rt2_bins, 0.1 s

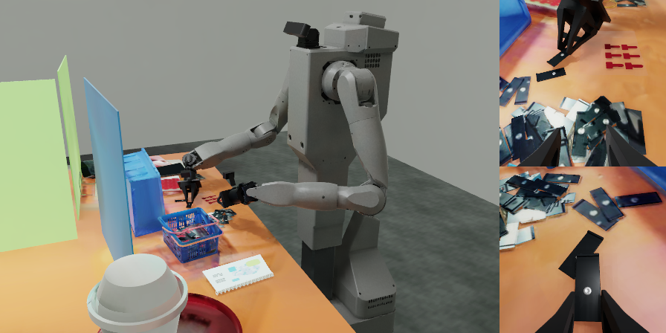R 572 -167 28, 22 78 -58, 93 -34 -11, 21. L 470 18 97, 30 -84 -45, -95 -32 -4, 37. Camera 954 1706 883, -32 -88 -34, -94 34 0

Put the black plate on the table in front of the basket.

0 123 127 133 128 128 128 201 128 117 120 131 131 113 148
